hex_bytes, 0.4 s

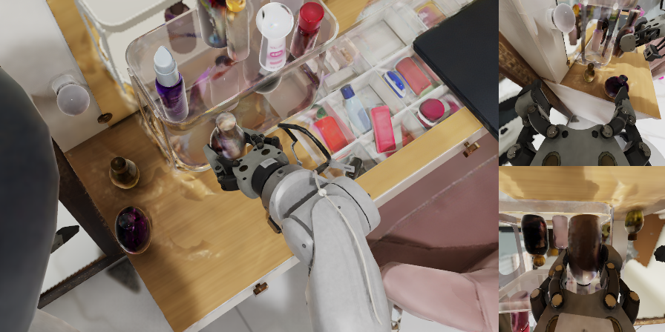R -33 855 361, -52 56 65, -78 0 -63, 57. L -287 826 268, 57 24 79, 82 -3 -57, 121. Camera 953, 0 93 36, 100 0 0

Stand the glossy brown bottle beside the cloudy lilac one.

6F28039B1800800800DC7800800800800800800000
